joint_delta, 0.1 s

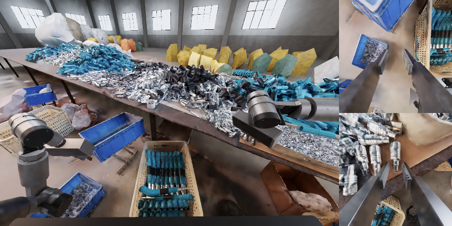R joints 17 62 -9 -107 -96 -107 -44, 510 -402 23, 23 -44 -87, -88 -47 1, 23. L joints -121 -83 108 -135 -19 145 -32, 474 394 -54, 28 0 -96, 0 -100 0, 28. Torso joints 156. Base. Camera 137 0 441, 83 -1 -56, -1 -100 1

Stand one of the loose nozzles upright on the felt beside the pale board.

R499499499496498502499477 L500500500500500500500501 B500500500
